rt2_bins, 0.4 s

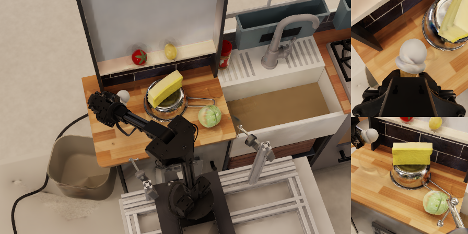R 281 145 102, 31 -20 -93, -57 -82 -1, 25. Camera -360 126 1360, 42 -9 -90, -22 -98 0

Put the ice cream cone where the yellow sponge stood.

0 132 136 96 125 127 135 201
